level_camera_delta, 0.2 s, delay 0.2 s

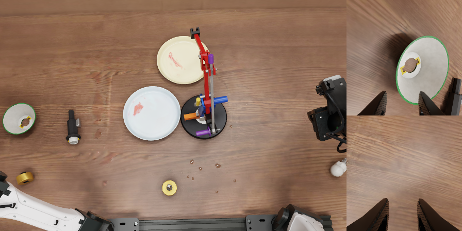R 348 707 242, -11 87 48, 96 -3 29, 28. L -548 829 246, 28 82 49, 72 -52 46, 31. Camera 917, -1 95 32, 100 1 0

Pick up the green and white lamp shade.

R500500500500500500501 L505511505500501500501
